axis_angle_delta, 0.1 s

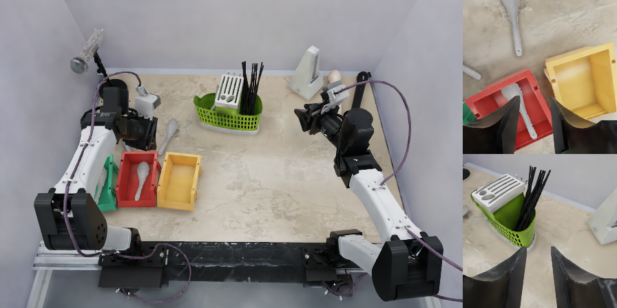R 368 -193 279, 86 50 -10, 51 -86 -1, 30. L 313 269 165, 45 -28 -85, -39 -92 10, 33. Camera -152 11 975, 47 0 -88, 1 -100 0

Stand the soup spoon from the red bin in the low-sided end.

right rotation: -0.23 -0.97 -0.11 0.2; gripper: 3.1
left position: -3.7 2.3 -1.7; rotation: 0.41 0.60 0.69 15.9; gripper: 3.2
